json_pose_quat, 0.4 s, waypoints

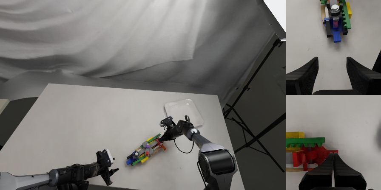R 329 -165 58, 17 28 -95, 59 -80 -12, 0. L 136 108 75, 38 -54 -75, -83 -55 -3, 50. Camera -70 -37 919, 64 3 -77, 9 -100 3
{"right": {"position": [0.329, -0.165, 0.058], "rotation": [0.106, -0.939, -0.300, -0.126], "gripper": 0.000}, "left": {"position": [0.136, 0.108, 0.075], "rotation": [0.156, 0.822, -0.446, 0.317], "gripper": 0.050}}

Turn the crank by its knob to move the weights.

{"right": {"position": [0.345, -0.164, 0.072], "rotation": [0.080, -0.981, -0.126, -0.128]}, "left": {"position": [0.136, 0.107, 0.075], "rotation": [0.155, 0.822, -0.447, 0.316]}}
